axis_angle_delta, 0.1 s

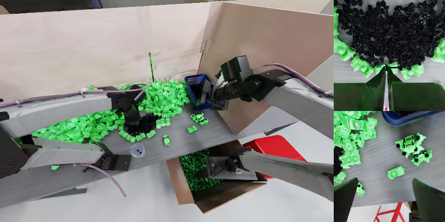R 250 -184 199, 55 24 -80, -8 -94 -34, 87. L 201 195 92, 33 13 -93, 34 -94 -1, 2. Camera -75 -1 569, 61 3 -79, 3 -100 -2

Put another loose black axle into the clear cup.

right position: 0.0 0.0 0.0; rotation: 0.30 -0.20 -0.93 0.1; gripper: 8.7
left position: -3.8 -1.5 1.8; rotation: -0.35 -0.22 0.91 7.6; gripper: 0.0
